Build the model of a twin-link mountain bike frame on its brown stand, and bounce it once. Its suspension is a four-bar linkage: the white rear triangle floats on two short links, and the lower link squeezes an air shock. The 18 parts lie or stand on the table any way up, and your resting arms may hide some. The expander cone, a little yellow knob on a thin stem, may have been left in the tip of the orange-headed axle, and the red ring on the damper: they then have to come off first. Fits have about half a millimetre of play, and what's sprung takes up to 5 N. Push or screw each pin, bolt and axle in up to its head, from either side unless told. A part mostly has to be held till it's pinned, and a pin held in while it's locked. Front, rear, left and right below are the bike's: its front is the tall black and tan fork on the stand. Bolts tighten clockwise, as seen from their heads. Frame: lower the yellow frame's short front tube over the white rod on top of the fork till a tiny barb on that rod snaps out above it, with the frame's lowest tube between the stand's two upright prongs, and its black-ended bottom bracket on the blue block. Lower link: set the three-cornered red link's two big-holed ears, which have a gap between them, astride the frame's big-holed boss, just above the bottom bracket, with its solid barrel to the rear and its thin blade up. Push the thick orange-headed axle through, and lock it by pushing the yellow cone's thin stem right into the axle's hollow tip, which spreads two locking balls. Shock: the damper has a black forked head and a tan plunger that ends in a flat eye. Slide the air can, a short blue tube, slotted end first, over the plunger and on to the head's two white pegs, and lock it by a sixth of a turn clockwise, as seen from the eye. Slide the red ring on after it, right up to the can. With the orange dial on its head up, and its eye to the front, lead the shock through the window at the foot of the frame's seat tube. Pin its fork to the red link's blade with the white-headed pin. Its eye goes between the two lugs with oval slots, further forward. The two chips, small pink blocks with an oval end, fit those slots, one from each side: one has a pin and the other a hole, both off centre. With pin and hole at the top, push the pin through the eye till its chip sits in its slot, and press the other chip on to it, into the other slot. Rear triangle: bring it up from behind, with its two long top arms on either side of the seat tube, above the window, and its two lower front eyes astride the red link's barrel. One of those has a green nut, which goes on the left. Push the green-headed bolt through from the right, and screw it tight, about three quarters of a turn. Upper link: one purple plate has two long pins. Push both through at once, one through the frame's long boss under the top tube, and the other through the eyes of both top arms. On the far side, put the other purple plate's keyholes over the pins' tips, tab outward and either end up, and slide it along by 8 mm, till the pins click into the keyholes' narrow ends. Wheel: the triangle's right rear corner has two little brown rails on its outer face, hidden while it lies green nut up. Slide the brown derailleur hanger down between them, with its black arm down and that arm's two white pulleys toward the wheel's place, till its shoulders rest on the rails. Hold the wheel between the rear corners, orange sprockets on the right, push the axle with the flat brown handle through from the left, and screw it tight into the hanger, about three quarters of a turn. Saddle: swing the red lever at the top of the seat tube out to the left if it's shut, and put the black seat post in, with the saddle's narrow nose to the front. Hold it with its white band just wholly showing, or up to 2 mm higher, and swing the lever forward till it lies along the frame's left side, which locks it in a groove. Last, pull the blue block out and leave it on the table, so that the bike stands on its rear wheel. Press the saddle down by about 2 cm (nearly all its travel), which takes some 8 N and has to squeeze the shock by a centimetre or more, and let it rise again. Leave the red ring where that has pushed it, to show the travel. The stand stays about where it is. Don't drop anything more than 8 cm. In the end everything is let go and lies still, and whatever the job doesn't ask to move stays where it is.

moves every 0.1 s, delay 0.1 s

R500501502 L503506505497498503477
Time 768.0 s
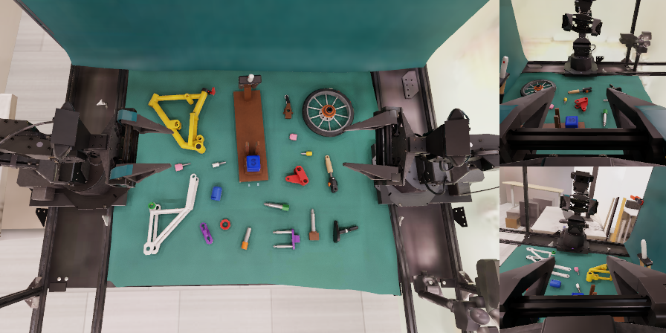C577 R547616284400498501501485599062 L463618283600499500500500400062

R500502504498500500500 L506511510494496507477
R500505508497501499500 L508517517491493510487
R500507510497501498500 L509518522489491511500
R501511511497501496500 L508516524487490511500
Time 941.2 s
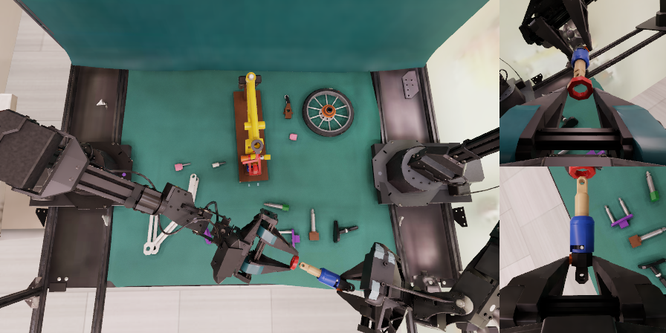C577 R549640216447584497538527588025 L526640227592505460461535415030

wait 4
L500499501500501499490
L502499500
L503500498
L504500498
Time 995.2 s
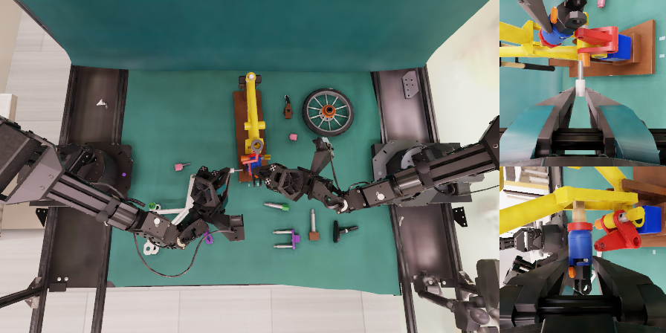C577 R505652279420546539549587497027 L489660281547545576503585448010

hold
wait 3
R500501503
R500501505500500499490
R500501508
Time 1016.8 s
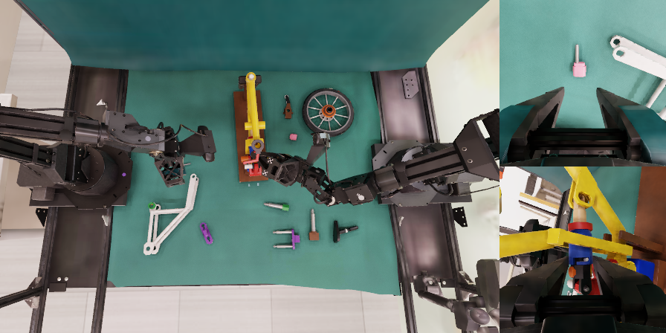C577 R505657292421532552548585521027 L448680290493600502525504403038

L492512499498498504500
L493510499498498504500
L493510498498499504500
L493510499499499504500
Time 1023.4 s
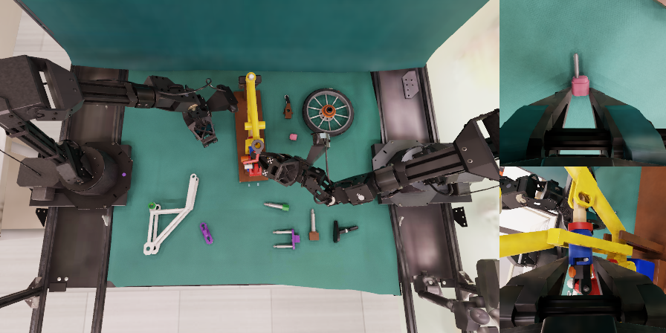C577 R505657292421532552548585521027 L464694320498600500550501413019

L501500502
L502499502
L502499502
L502499502
L501500502
L501499502
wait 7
L500500500500500500514
L500501500500499500514
L500501500500500500512
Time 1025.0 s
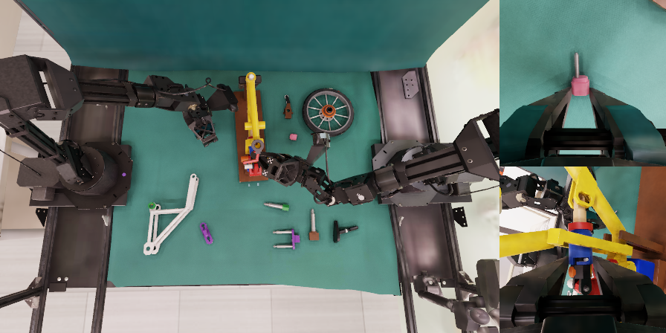C577 R505657292421532552548585521027 L464694321499600500550501413030

hold
hold
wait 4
L500489499
L500478499
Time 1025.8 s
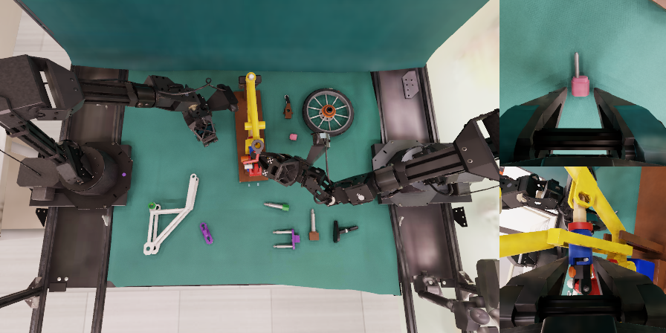C577 R505657292421532552548585521027 L464694320499600500550501413031

L505471500502499495500
L510470501503500491500
L515479501505500486500
L516489501505499484500
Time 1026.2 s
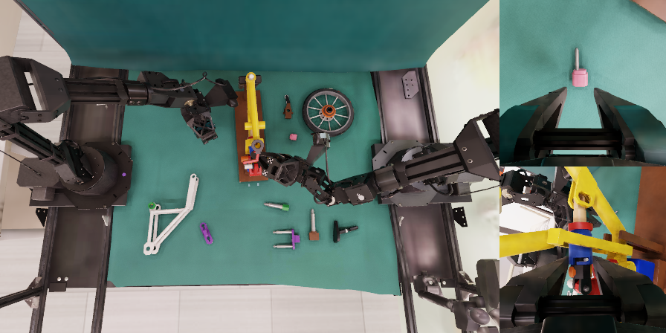C577 R505657292421532552548585521027 L467687321506600503551499414031

L515495501506499482507
L515495500507499482507
L516493500507499481500
L516491500507499480500
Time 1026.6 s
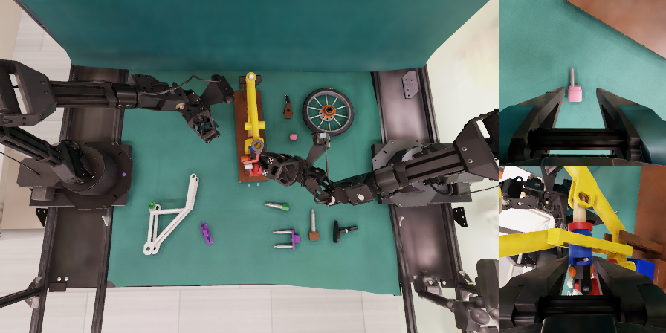C577 R505657292421532552548585521027 L472686323527596511552495415038

L514489500508499479500
L513487500509499479500
L512483500509498479500
L510482500509498480500
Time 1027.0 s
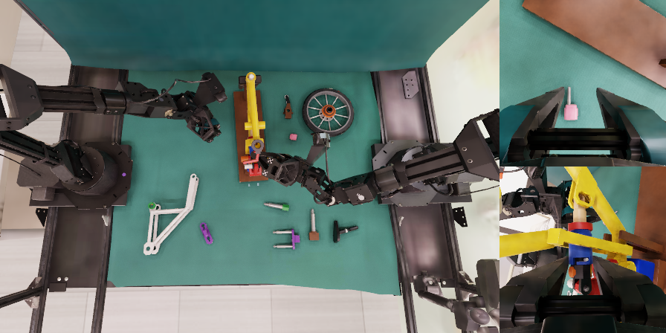C577 R505657292421532552548585521027 L477683325546587520553492415038

L508479500509498480500
L505479500509498480500
L501478499510498480500
L498480498510497480500
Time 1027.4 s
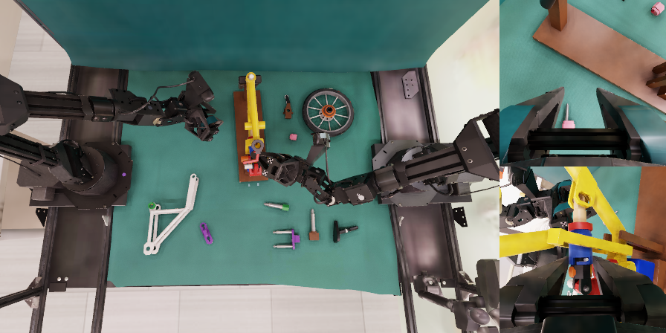C577 R505657292421532552548585521027 L479676327565568533554488417038

L487496490509499487500
L478511484507501493500
L473522480506502497500
L470522481506502499500
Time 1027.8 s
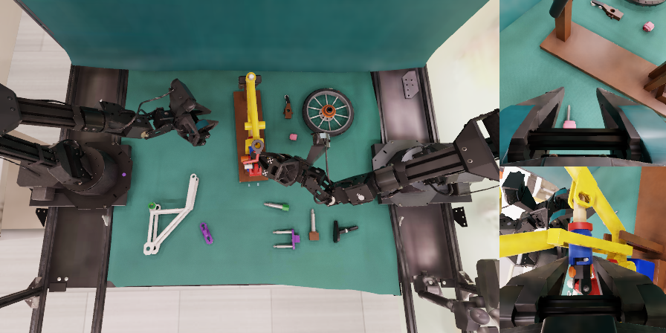C577 R505657292421532552548585521027 L474676324573556540554490416038

L471520482506502501500
L474517485505502502500
L478515487503502502500
L483512489502501502500
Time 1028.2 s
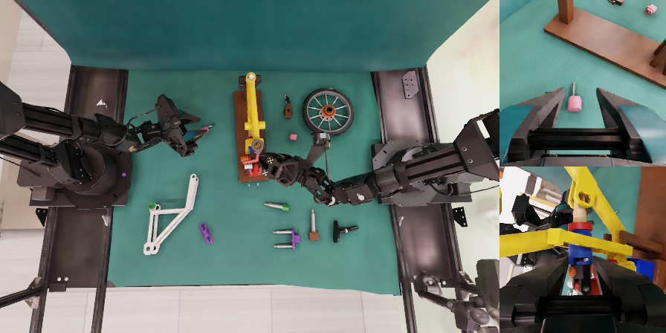C577 R505657292421532552548585521027 L466681320574553542553495415038

L484510491502501502500
L485509491502502502500
L486508493502502502500
L487508493502501502500
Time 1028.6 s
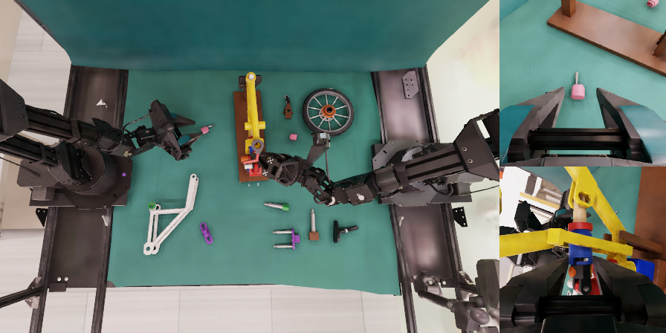C577 R505657292421532552548585521027 L463682319574551544553497415038

L488508493502501502500
L488508492502502502500
L488507493501502502500
L490506494
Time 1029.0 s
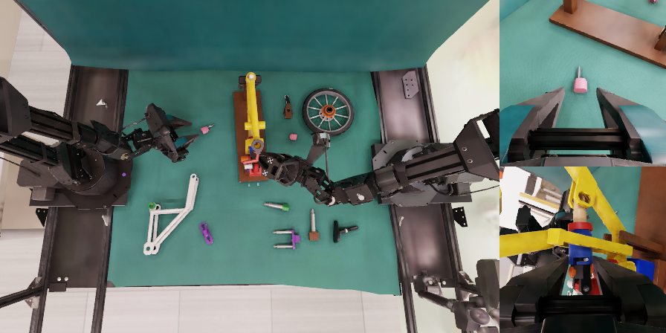C577 R505657292421532552548585521027 L460683318574550545553499415038

L493506494
L494506496
L494506495
L494506495
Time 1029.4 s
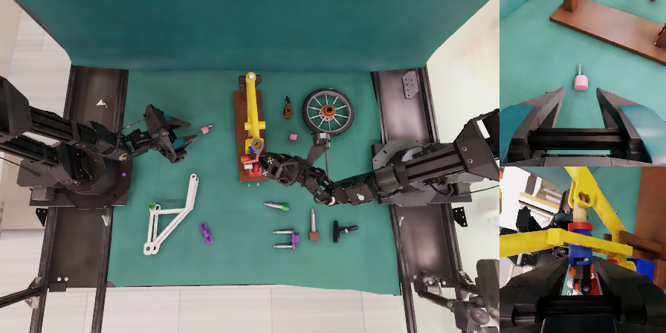C577 R505657292421532552548585521027 L460683318574550545552499415038

L494506495
L496504496
L498502497
L499501499
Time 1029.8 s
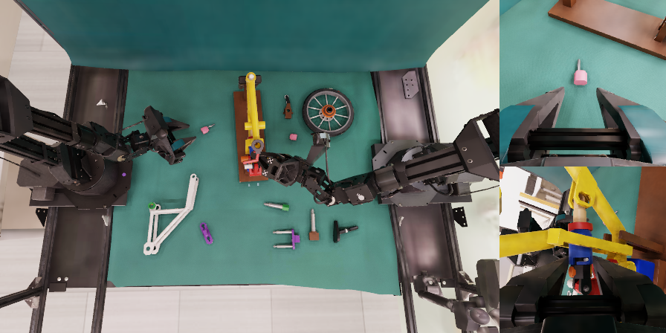C577 R505656292421532552548585521027 L458684317574551544552500414038

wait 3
L503505503498500503500
L507509505496500505500
L512511509495500506500
L514509512494499505500
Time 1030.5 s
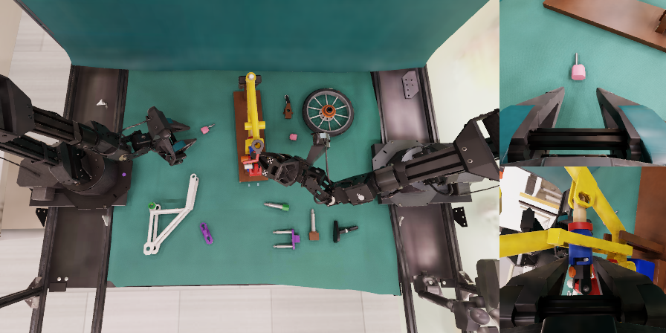C577 R505656292421532552548585521027 L459687316571558541550499413038

L510505510496499503500
L510503509
L511503508
L511503508
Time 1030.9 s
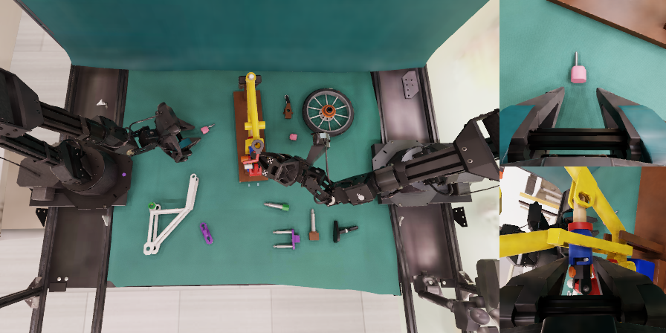C577 R505656292421532552548585521027 L462691318568562538550498413038

L510502509
L510501509
L509500509
L509499509
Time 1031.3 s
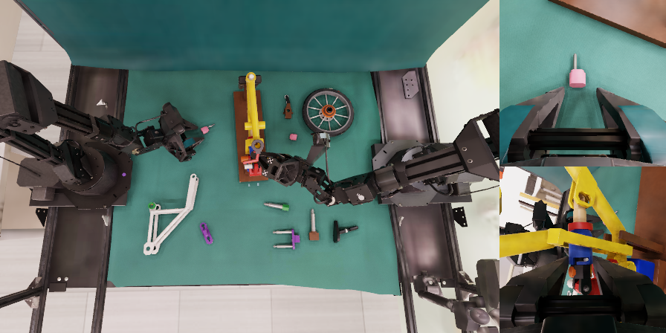C577 R505656292421532552548585521027 L464692319568562538550498413038

L508499509
L507498508
L506497507
L505497506
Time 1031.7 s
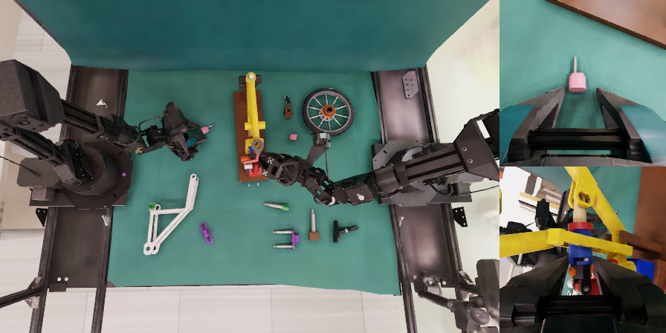C577 R505656292421532552548585521027 L465693320568562538550498413038

L504497506
L504496505
L504496506
L503497504
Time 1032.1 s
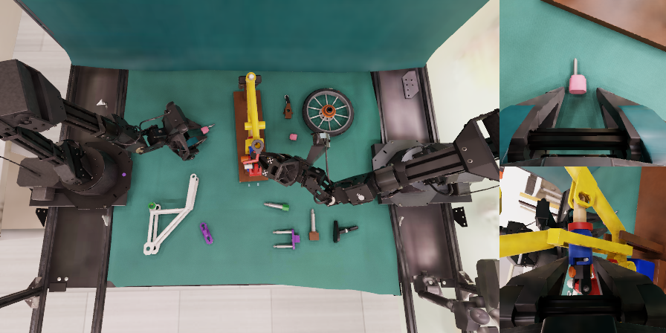C577 R505656292421532552548585521027 L466693320569562538550498414038

L501498503
L501499502
hold
hold
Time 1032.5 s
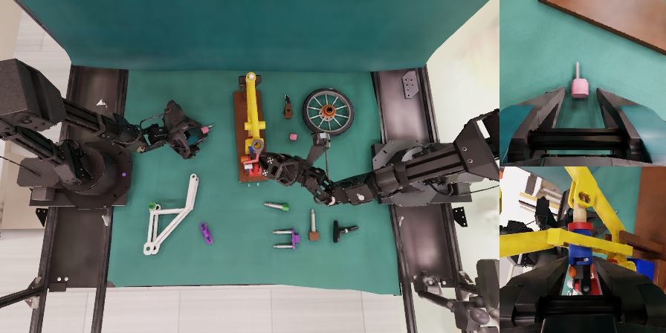C577 R505656292421532552548585521027 L466693321569561539551498414038

hold
hold
L500500499500500500462
L500500499500500500462
L500500499500500500477
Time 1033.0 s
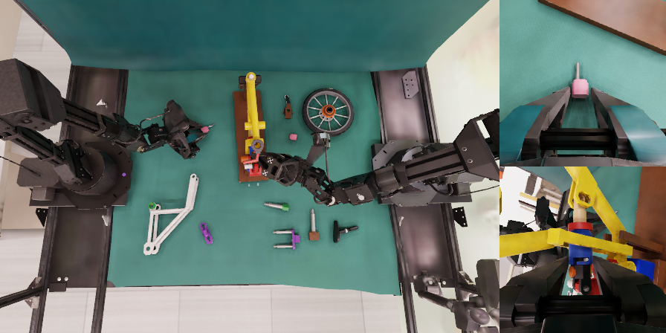C577 R505656292421532552548585521027 L466693321569561539551498414022

L500500500500500500482
L501499500500500500482
L500500500500500500482
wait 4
L500490499
L500481499
L503471499504502500490
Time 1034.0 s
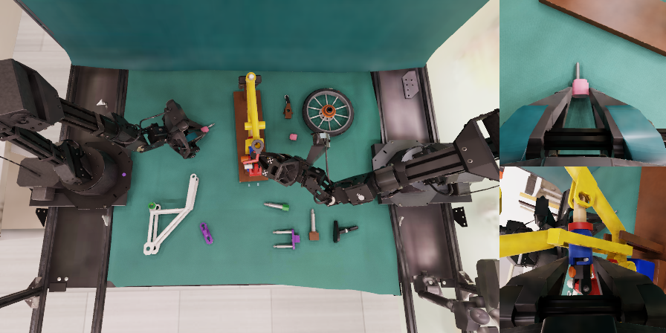C577 R505656292421532552548585521027 L466691321569561539552497414019

L505466498507504500490
L511471496512508500490
L515478495515510499490
L516484494517510499490
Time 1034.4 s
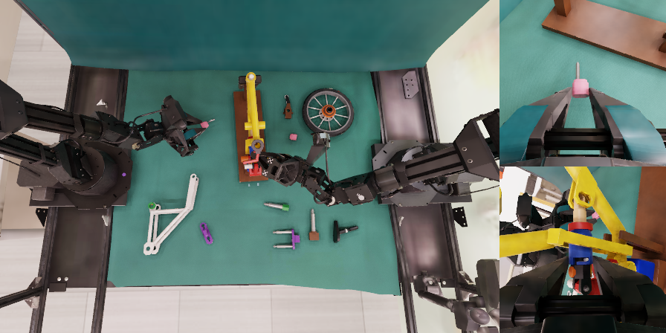C577 R505656292421532552548585521027 L468681321571557541544509411019

L517484494518510499490
L516486494519510500490
L515488494518509500490
L513488495519508501490
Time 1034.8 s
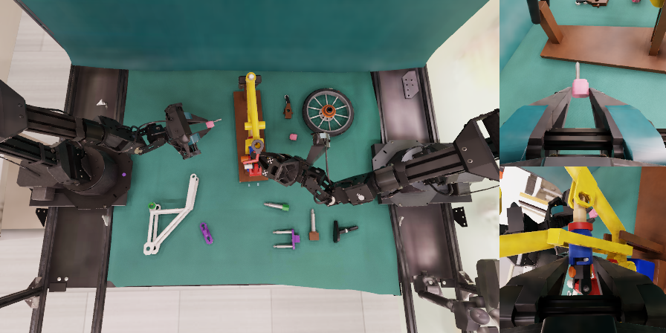C577 R505656292421532552548585521027 L473676319576547544533530411019

L513488494519508501490
L512488494519507501490
L512488494519506501490
L511488494519505502490
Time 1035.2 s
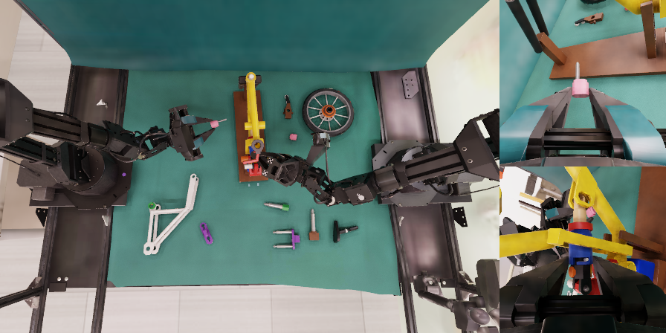C577 R505656292421532552548585521027 L477672318579538547524552418019

L510487494519505502490
L509488494519505502490
L508488494520504502490
L507488493520504503490
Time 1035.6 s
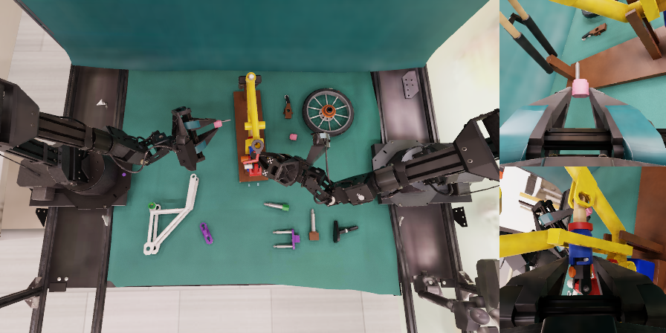C577 R505656292421532552548585521027 L479668316581529551517572432019

L507488493519503503490
L506489493519503503490
L506489492519502503490
L506488492520502503490
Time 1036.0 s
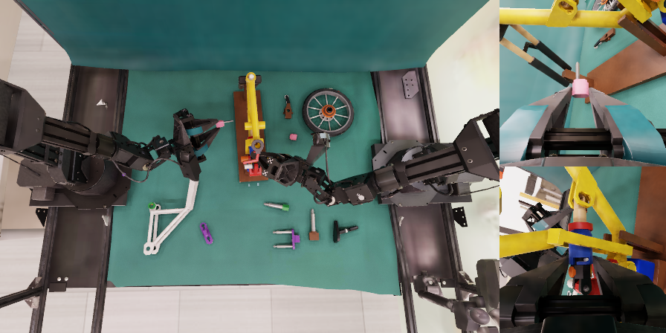C577 R505656292421532552548585521027 L481664315582521554510587452019

L506487490520502503490
L506487491519502503490
L506487490519502503490
L505487489519501503490
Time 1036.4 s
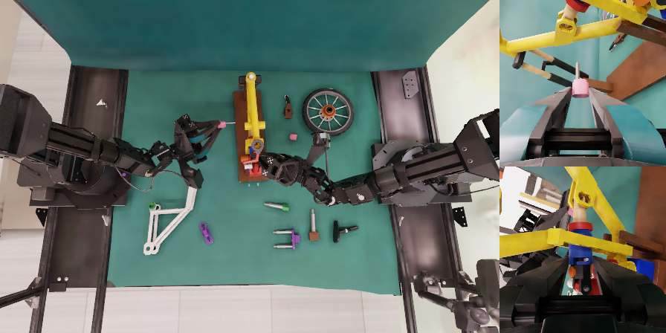C577 R505656292421532552548585521027 L483659312582511556504597475019

L505487489520501503490
L506488489519501503490
L507489490517500503490
L508492493511500502490
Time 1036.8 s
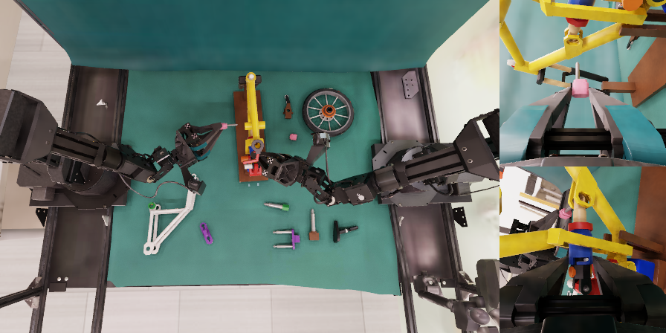C577 R505656292421532552548585521027 L484656309582503557499600497019

L509496495505500500490
L509498497502500500490
L510498497
L510498497502500500490
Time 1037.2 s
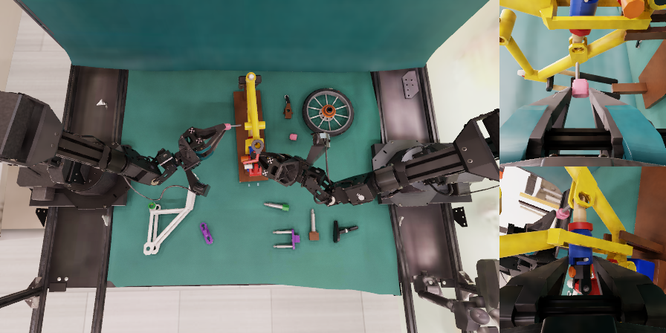C577 R505656292421532552548585521027 L487654308582499557497600505019

L509499497
L506500497
L504500497
L503499497
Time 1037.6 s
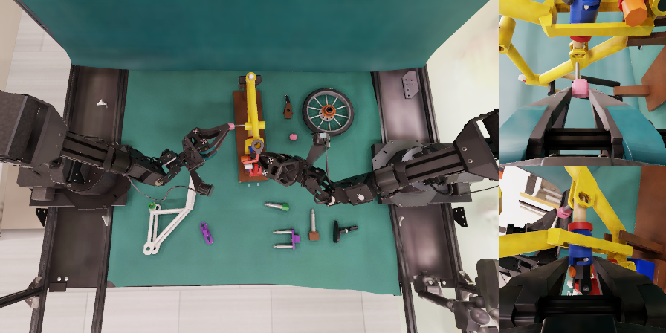C577 R505656292421532552548585521027 L489654308582499558497600506019

L502499497
L502500498
L502500498
hold
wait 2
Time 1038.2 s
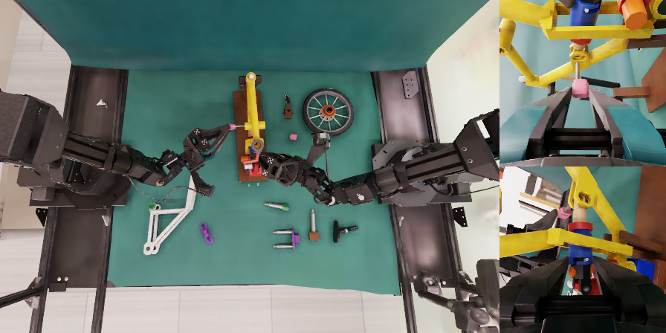C577 R505656292421532552548585521027 L489654308582499557497600506019

hold
R500500500500501499490
R499500501
hold
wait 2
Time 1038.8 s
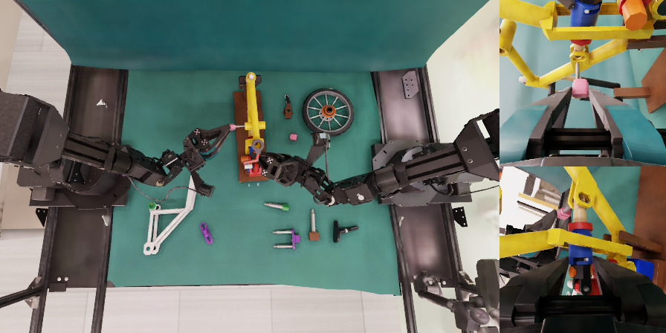C577 R505656292422533553549585520027 L489654308582499557497600506019

hold
L499499500499501499490
L500499500
L501500501
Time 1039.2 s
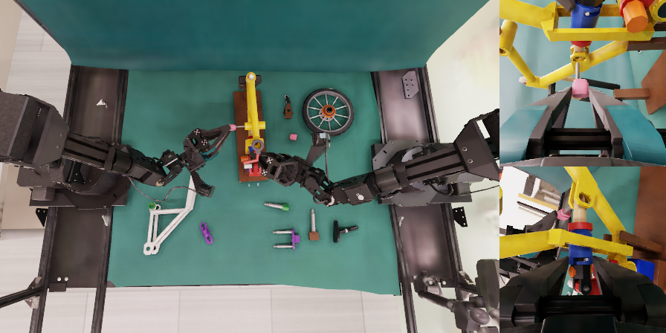C577 R504656292422533553549585520027 L490654308582499557498600506019

L502500503
L503501503
L504501502
L504500503
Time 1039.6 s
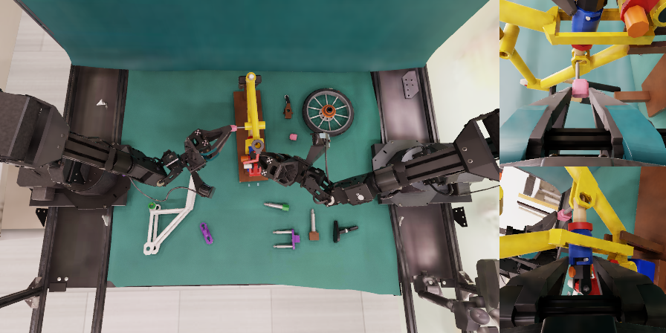C577 R504656292422533553549585520027 L491654307583498556498600506019

L503501503
L502501504
L502501504
L502501504
L502501504
L500500500500500500490
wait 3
L499500501
L498500502
L498500503
L497500503
L497501504
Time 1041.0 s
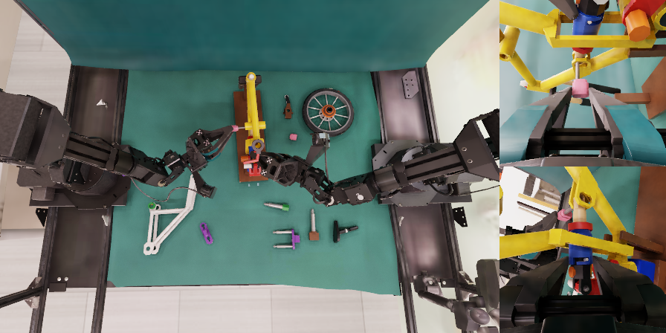C577 R504656292422533553549585520027 L491653307583498556499600505019

L497501506
L498500505
L498501505
L497501505
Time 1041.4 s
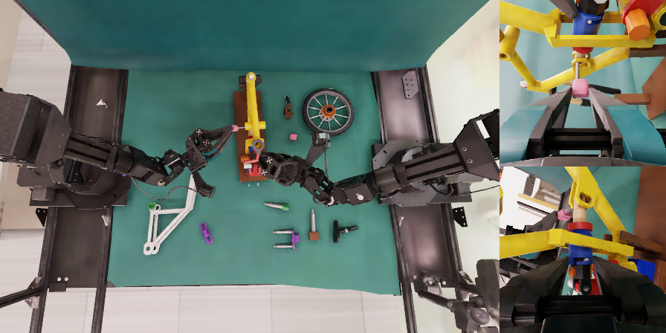C577 R504656292422533553549585520027 L491653307584498555499600506019

L497501505
L497501504
L497500505
L498500504
L497501505
L496501504
L493501504
L491501504
L490501503
L491499502
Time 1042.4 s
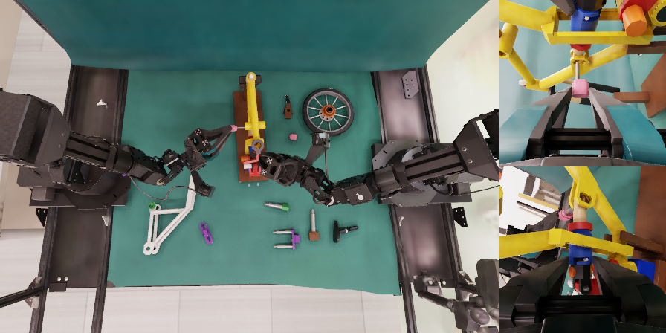C577 R504656292422533553549585520027 L490654307583498555498600506019

L492498502
L495498502
L498498502
L500498503
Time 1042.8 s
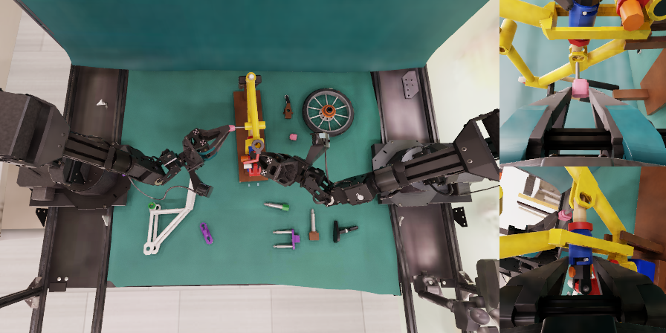C577 R504656292422533553549585520027 L489654308583498555498600506019

L501497502
L502498502
L503498502
L501498502
L501498502
L500499502
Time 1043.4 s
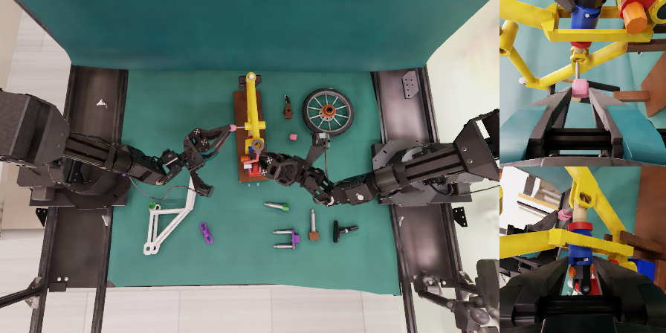C577 R504656292422533553549585520027 L490654308583498555499600505019

L500499503
L500499503
L500499502
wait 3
L500499501
L501498501
L502498501
L502498501
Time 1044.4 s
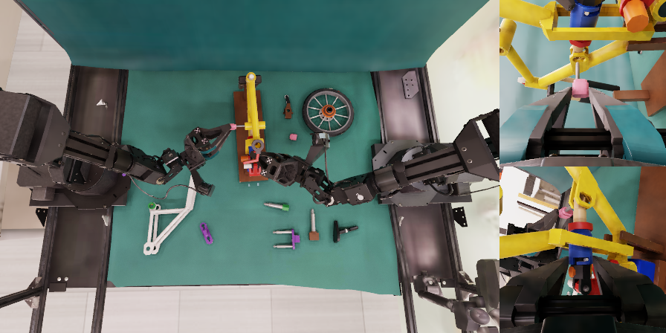C577 R504656292422533553549585520027 L490654308583498556498600505019

L501498501
L501498500
hold
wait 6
L501501500
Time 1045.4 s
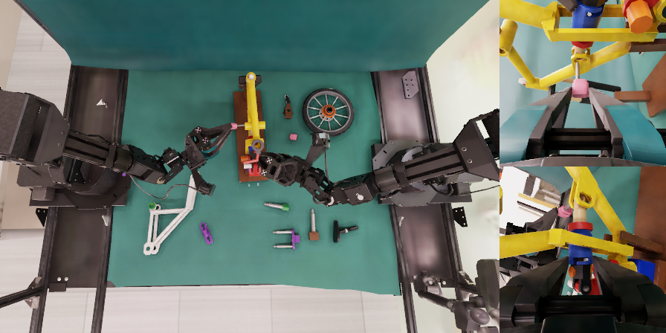C577 R504656292422533553549585520027 L491653308583498556499600505019

hold
L502500501
L502501501
L503501500
L503502500
L503502500
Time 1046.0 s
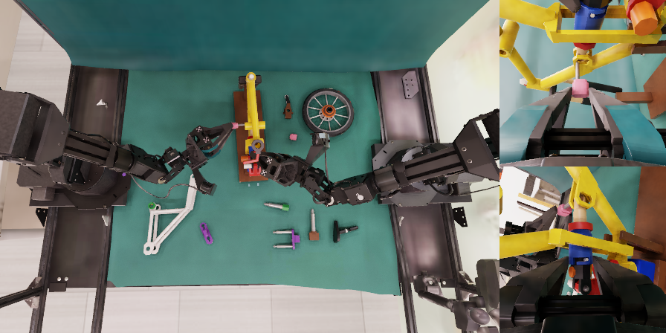C577 R504656292422533553549585520027 L491653309583498556499600505019

L504503500
L503503500
L503503500
L502503500
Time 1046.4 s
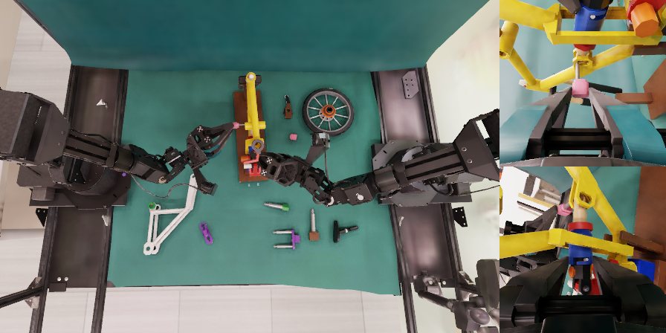C577 R504656292422533553549585520027 L492653309583498556499600505019

L502503499
L502503499
L502503499
L501503500
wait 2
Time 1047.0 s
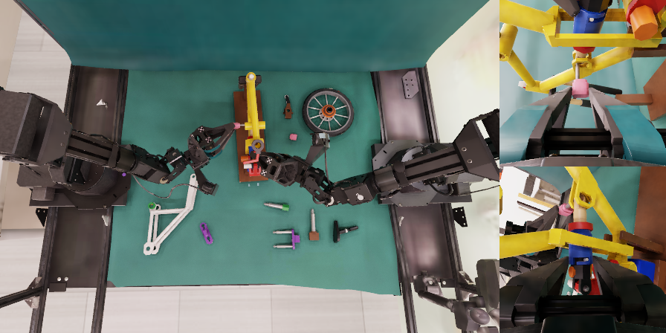C577 R504656292422533553549585520027 L492653309583498556499600506019

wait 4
L501501499
L501501500
L502500500
L503500500
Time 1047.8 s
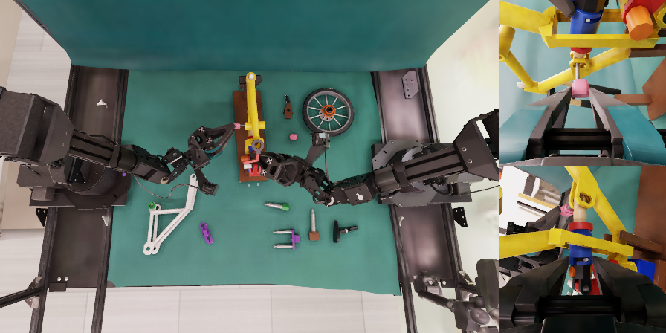C577 R504656292422533553549585520027 L493654309583498556498600506019

L503499500
L504500501
L504500500
L505500500
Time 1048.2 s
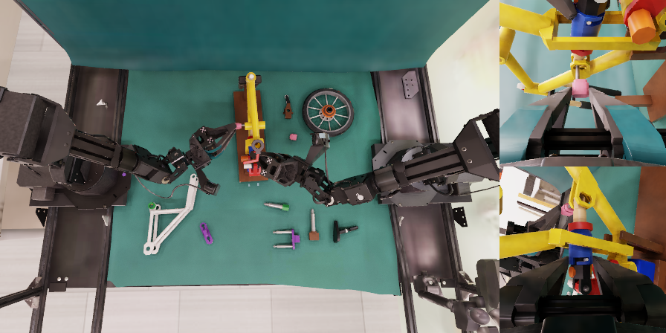C577 R504656292422533553549585520027 L493654309583498556499600506019

L505501500
L505500501
L505500500
L505500500
